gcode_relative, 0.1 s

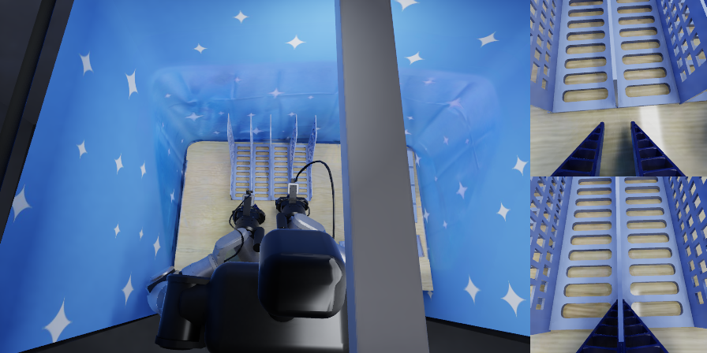R 397 -64 31, 71 2 -71, 2 -100 0, 3. L 346 97 33, 71 -3 -71, -4 -100 0, 30. Camera 51 47 1318, 31 0 -95, 3 -100 1

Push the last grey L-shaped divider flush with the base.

T1 G91 G1 X0.0 Y0.0 Z0.0 A0.0 B0.0 C0.0 S30.1
T2 G91 G1 X0.0 Y0.0 Z0.0 A-0.1 B0.1 C-0.5 S0.0
